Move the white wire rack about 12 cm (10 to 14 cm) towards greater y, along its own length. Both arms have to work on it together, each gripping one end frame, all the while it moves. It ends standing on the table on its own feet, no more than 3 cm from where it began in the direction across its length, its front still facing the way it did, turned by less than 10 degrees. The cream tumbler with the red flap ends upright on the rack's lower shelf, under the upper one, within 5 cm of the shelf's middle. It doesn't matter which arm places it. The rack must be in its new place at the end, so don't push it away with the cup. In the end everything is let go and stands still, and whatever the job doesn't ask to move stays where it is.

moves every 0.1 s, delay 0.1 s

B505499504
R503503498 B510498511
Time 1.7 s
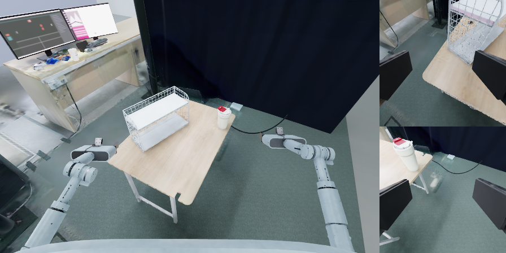C545 R610678409502560580600500497088e612651263 L400684398498558582600503500088e395655248 E500545

R504503498 B514497516
R502502499 B517496518
R502502499 B518496520
R502502499 B518496520
B518496521
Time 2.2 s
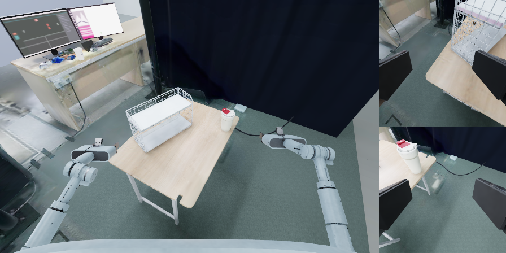C545 R605677414500560580600500500088e611650266 L395683397496558582600503503088e394653247 E500545

B518495521
B518495521
B518495521
B518496521
B518496522
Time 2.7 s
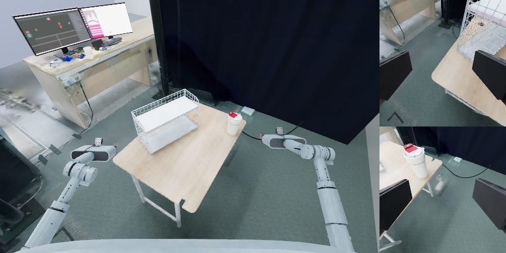C545 R604679419501560580600500499088e609651270 L394684403497558582600503502088e392655253 E500545

B518496521
B517495521
B517495521
B518495521
B518496522
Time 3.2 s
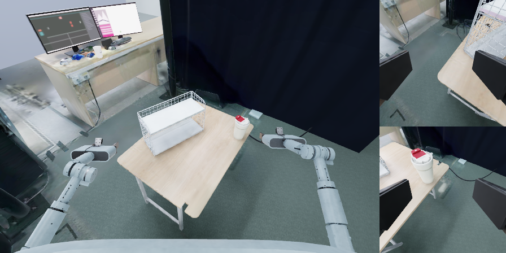C545 R605676413502560580600500498088e608648265 L395681400498558582600503501088e391652250 E500545

B518496522
B518496521
B518495521
B518495521
B518495521
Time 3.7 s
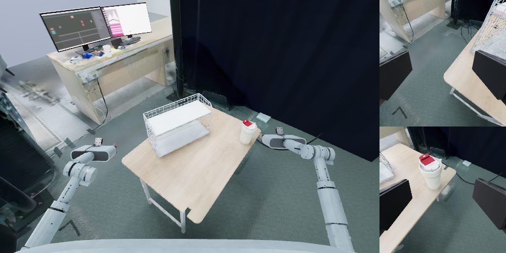C545 R605677413502560580600500498088e607649265 L394682400497558582600503501088e390653249 E500545

B518495521
B518495521
B518495522
B517496522
B517496521
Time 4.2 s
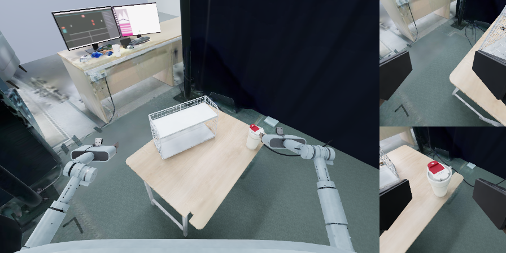C545 R606675412501560580600500499088e610648264 L396681397497558582600503502088e393652247 E500545

B517496521
B518496521
B518496521
B518496521
B518496521
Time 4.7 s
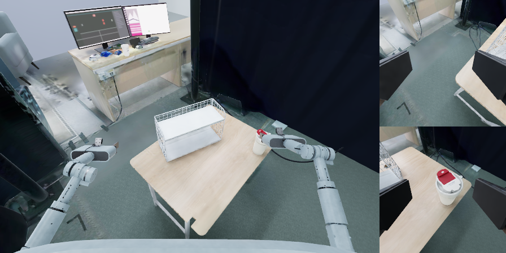C545 R605680411501560580600500499088e609652263 L395685397497558582600503502088e392656246 E500545

B518496521
B518496521
B518497522
B518497522
B518497522
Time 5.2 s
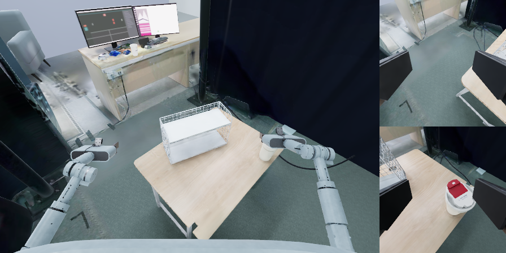C545 R604677414501560580600500499088e607649266 L394682400497558582600503502088e391653249 E500545

B518497521
B518496521
B518496521
B518496521
B518497521
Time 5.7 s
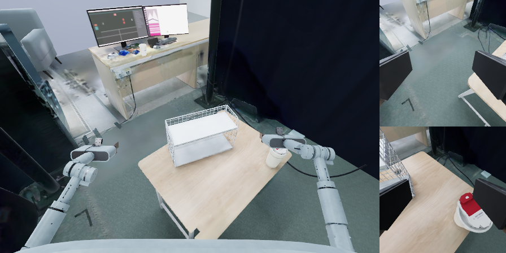C545 R605675415501560580600500499088e609648267 L395681400497558582600503502088e392651250 E500545

B518497521
B518497521
B514497516
B509498510
B505499506
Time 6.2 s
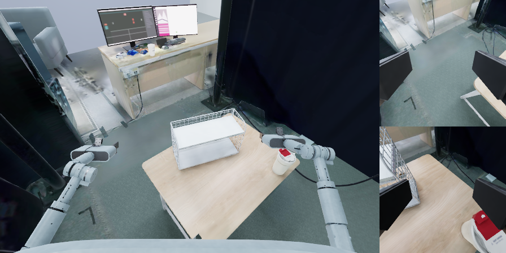C545 R607677412502560580600500498088e609649263 L396682399498558582600503501088e392653248 E500545

hold
hold
hold
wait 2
R494489507501498500500 L514484503499499499500
R487477513501496500500 L528469505498498499500
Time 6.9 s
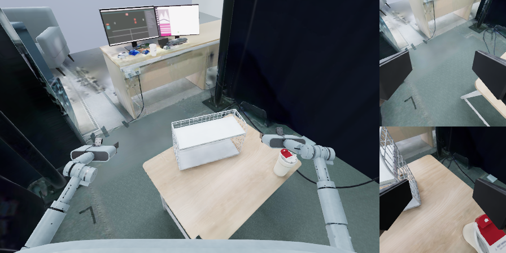C545 R607678410501561579600500499088e610650263 L398683397496560580600503502088e396654249 E500545

R486472515502496500500 L534461508499498498500
R487472516502496501500 L533461508499498498500
R486473515502496501500 L533461508499498498500
R486472516502496500500 L534462508499498498500
R486473515502496500500 L533462508499498498500e514491529
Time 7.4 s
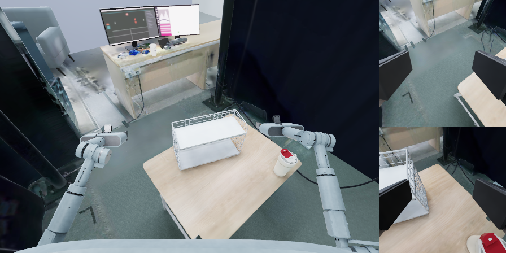C545 R600662418495558582600500507088e610647271 L416662400495562578600500506088e408652260 E500545

R486472515502496500500 L533462507499498498500e508489532
R492484509 L518477505
R498495503 L506493503
hold
hold
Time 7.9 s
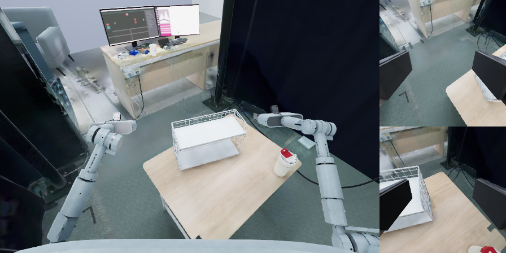C545 R596654422492556583599500510088e610644277 L425652403495562578600499507088e413649270 E500545

L505501501e502499503
L522505506498500497500e505496510
L542510511496500495500e508491520
L559511514495500495500e511487527
L568512514495500495500e514483532
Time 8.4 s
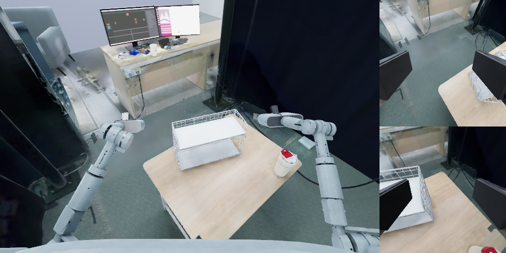C545 R596654422492556583599500510088e610644277 L441657406498567574599493509088e415646277 E500545

L570511513495499495500e516480535
L567510510495497497500e517476536
L560509508496496500500e518473536
L549506507497495502500e517473533
L536503507499494502500e516474528
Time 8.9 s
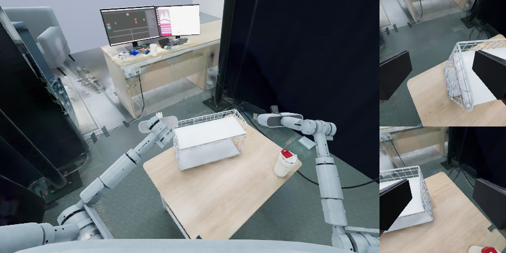C545 R596654422492556583599500510088e610644277 L474663411496574567598489517088e423635293 E500545

L526500507501495502500e513478522
L515500505501496503500e509483516
L507499503501497502500e506489510
L503498501e503496503
hold
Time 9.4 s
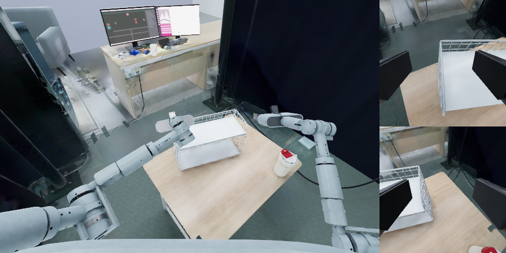C545 R596654422492556582599500510088e609644277 L482664413489573568597492524088e428626301 E500545

hold
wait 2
R496501506501499501500e497499503
R483506519502495501500e491495512
R470512532502490501500e485490522
R462512540503488502500e481485528
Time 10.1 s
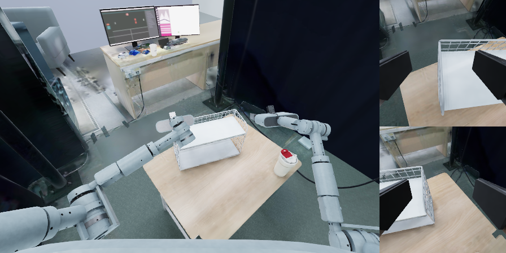C545 R589658430484554582598499519088e606642281 L483664413490573568597492524088e428626301 E500545

R460511539504490502500e480484528
R466508531504493501500e482486523
R478505518502495501500e488490514
R491502507e496496506
R499500502
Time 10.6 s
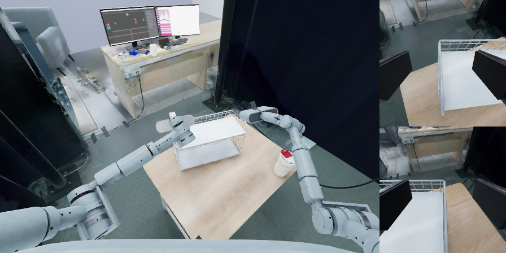C545 R574662443472550582595500532088e599637291 L482664413489573568597492524088e428626301 E500545

hold
hold
hold
R500506500501501500492 L501506500500500500492
R501511500501501500492 L501511500500500500492
R501514499500500500484 L501512501500500500484e492496507
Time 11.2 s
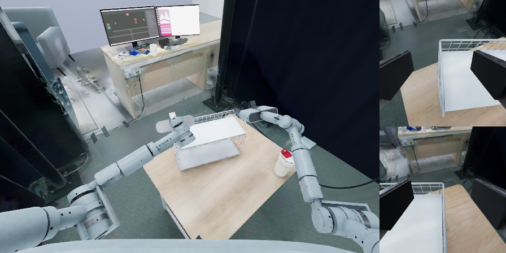C545 R575663444474548583595500530081e599636291 L482666413489573568597492524081e428626302 E500545

R502513499500500500485 L501512500499501500485e490495509
R502511500500500500495 L500509501500501501495
R501510500500500500484 L500509500500500501484
R500510499499500500492 L500509500500500500492
R500509499500500500484 L500508500500500500484
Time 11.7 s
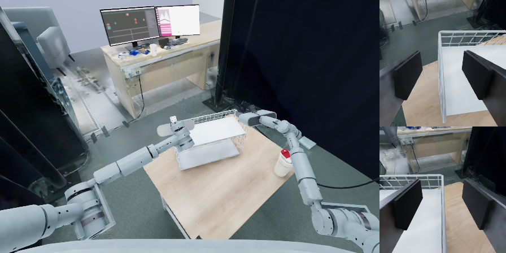C545 R575669444473549583595500530058e599637291 L483671413490573567597492523058e426626303 E500545

R500507500500500500484 L500508499500500500484e496498503
R500507500500500500489 L500507500500500500489e496498504
R500506500500500500492 L499506501500500500492
R500506499 L500505500
R500505500 L499505500
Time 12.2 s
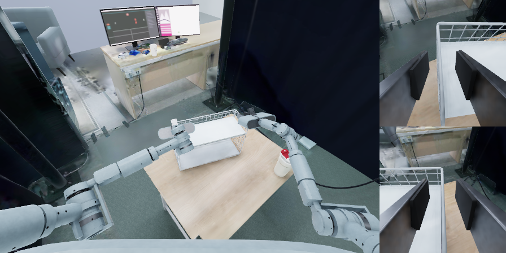C545 R576673444474549583595500530036e599637290 L484675413490573567597492523037e425626303 E500545

R500504500 L499504500
R501504500 L500504500
R500504500 L500504500
R500504500 L500504500
R500504500 L500504500
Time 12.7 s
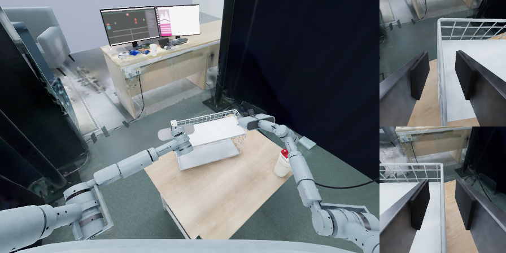C545 R576675444474549583595500530036e599637290 L483677413490573567597492523037e425626303 E500545

R500504500 L500504499
R500504500 L500505500
R500505499 L500505500
R500505499 L500504500
R500504500 L500503500
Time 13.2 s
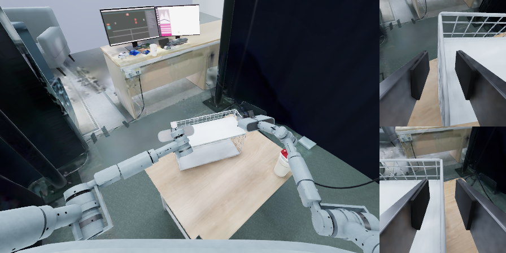C545 R576677443474549583595500530036e599637290 L483679413490573567597492524037e425626303 E500545

R500502500 L500502500
R500501500500500500492 L500501500500500500492
R500500500500500500492 L500500500500500500492
R500500500500500500484 L500500500500500500484
R500500500500500500484 L500500500500500500484
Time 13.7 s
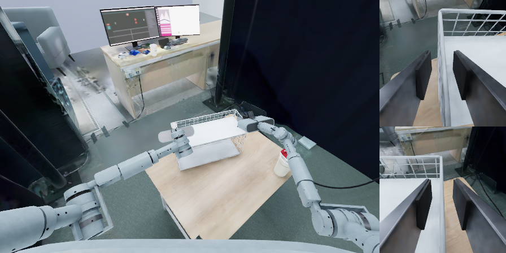C545 R576678443474549583595500530019e599637290 L483680413490573567597492524020e425626302 E500545

R500500500500500500487 L500500500500500500487
R500500500500500500489 L500500500500500500489
R500500500500500500494 L500500500500500500492
L500500500500500500495
L500500500500500500495
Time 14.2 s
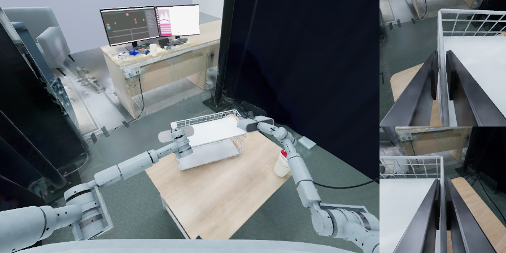C545 R579678444473549583595500531005e602637290 L487680413489573567597492524010e428626302 E500545

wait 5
R498496499 L498496499
R495491498 L496491498
R492492497 L493491496
R490493497 L490493495500499501492
R489492496 L489492495
R491493497 L493493496
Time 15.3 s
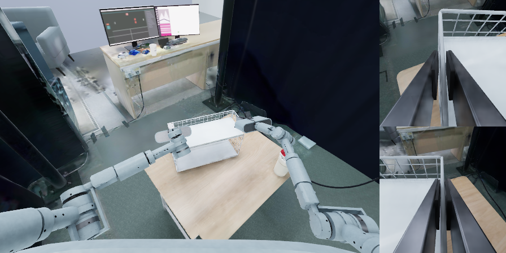C545 R574676441473550582595501531005e600638289 L482677410487574566596493526009e425628301 E500545

R491497497 L492497496
R489499496500499500496 L489498495
R487499496 L488498494
R487498496 L489498494500499500492
R487498496 L488499494
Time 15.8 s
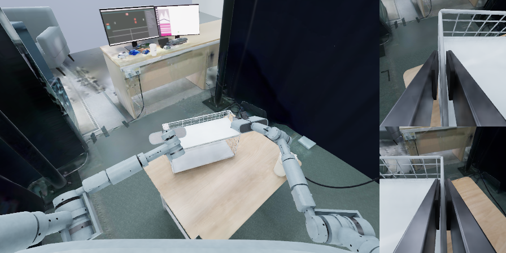C545 R568676439472550582595501532005e598639287 L476677407487574565596493527009e420631299 E500545

R488498496501499500496 L489499494
R489499496 L490499495
R490500496 L490499495
R489499497 L489499495e494508490
R489499497500499500496 L490499495501499500492e496508490
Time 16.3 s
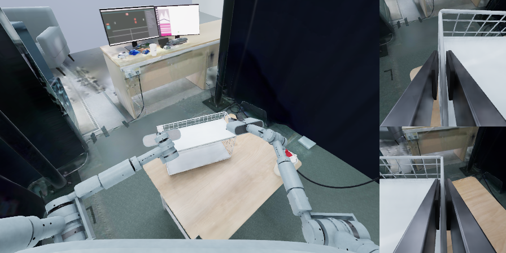C545 R562676436471550582595501533005e594641285 L470677404486574566596493527009e415634296 E500545

R490499497 L492500495
R491499497 L493500496
R492500497 L492499496
R493499498 L493499497
R493499498500499500496 L494499498
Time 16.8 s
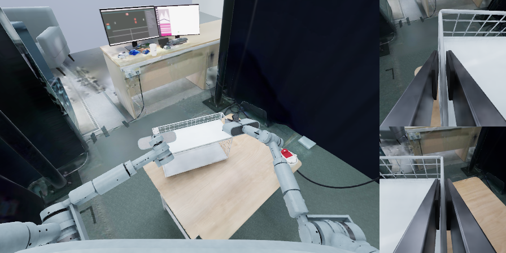C545 R557676435471550582594500534005e592641284 L465678401486574566596493529009e412637293 E500545

R494500498 L495498498
R497499499 L497498498e502504494
R497500499 L497500499e503504493
R496501499 L497501499
R497501499 L497501499
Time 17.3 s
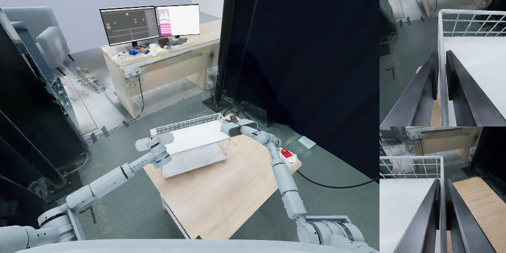C545 R555677434470550581594500534005e591641283 L463678400486574566595493529009e411639290 E500545

R497501499 L497500499
R497501499 L497500499
R497501499 L498500499500500500492
R497501499 L498500499
L498499500
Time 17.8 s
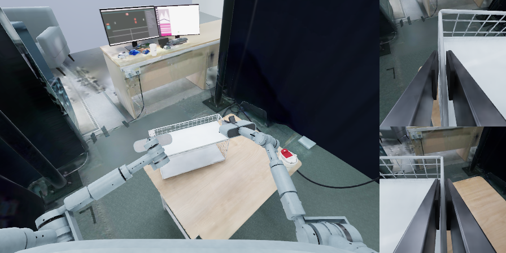C545 R553677433470550581594500534005e590642282 L462679399486574566595493529009e410639289 E500545

R499501500 L499501500
R499503500 L500502500
R500503500 L500502500
R499503500 L499503500
R499503500 L499503500
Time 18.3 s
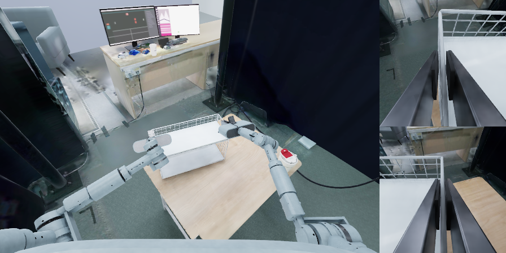C545 R553678433470549582594500534005e590642282 L461679399486573566596493529009e410640289 E500545

Le504502497
Le504502497
hold
hold
hold
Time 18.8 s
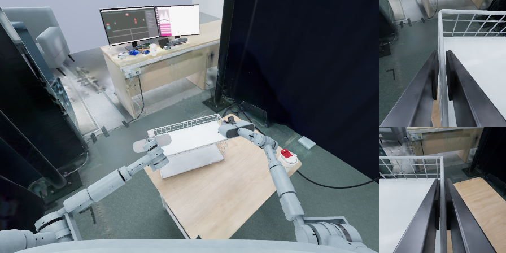C545 R552678434470549582594500534005e590642282 L461679400486573567596493529009e410640288 E500545

R500500500500499500531 L500500500500500500527
R500500500500499500531 L500500500500500500527
R501501500500500500517 L500500500500500500515
hold
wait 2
R504479490500500500526 L503480492500500500526
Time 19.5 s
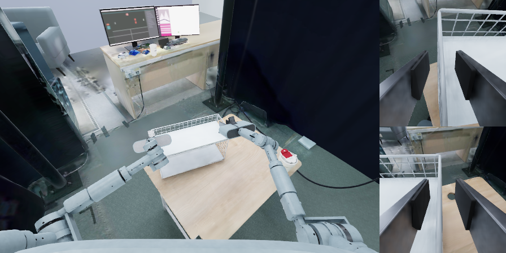C545 R553677433470549582594500534043e591643280 L461678399486574566596492528044e411640288 E500545

R507460479500500500526 L506460484500500500526
R517459473501500500536 L508460485501500500510
R524466469501500500527 L507465488
R533470472500501499510 L506468489
R537471475 L506469489
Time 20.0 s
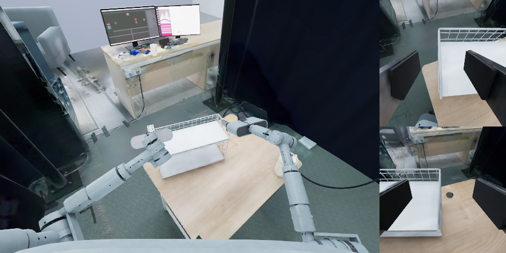C545 R563659419470550581594500535088e594647273 L464661392486573566596493528063e413639289 E500545

R523484487 L504483494
R506497497 L502496499
hold
hold
hold
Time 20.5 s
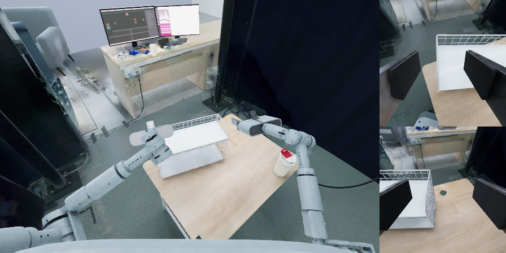C545 R570654417471549582594499534088e599648270 L465656390486573567596492528063e414639290 E500545

hold
R502500501e503500499
R508501503501502500500e507501499
R515503505502504499500e512501497
R522505506502506497500e518501497
R529506507503508497500e523501496
R534505507504508496500e528500495
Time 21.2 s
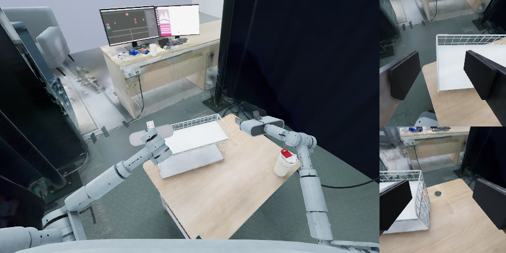C545 R580656420481545587597496523088e608648269 L465656390486573567596492528063e414639290 E500545

R538505507505508496500e533499494
R541504506507508496500e537498492
R543505504508508496500e540496491
R543504502508506496500e543494490
R540504499509504496500e544492489
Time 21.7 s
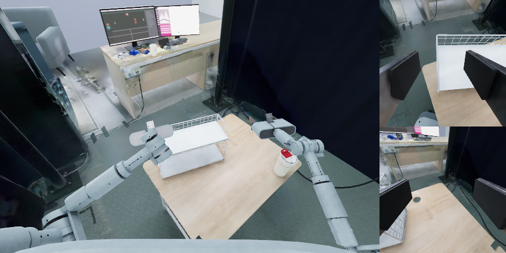C545 R602657422496532595599488508088e628646264 L465656390486573567596492528063e414639290 E500545

R540505496509502496500e546489486
R537507491508499497500e547486485
R534509487508498498500e546483483
R531514483506495498500e545481482
R529518478504493498500e544478482
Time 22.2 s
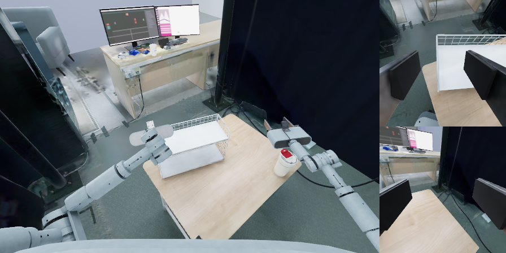C545 R619662416492518598598485510088e652637256 L465656390486573567596492528063e414639290 E500545

R529522473501492500500e542476481
R526525469499490499500e539474480
R528528465497491500500e536473480
R526530461494491501500e533473480
R527531459492491502500e530472481
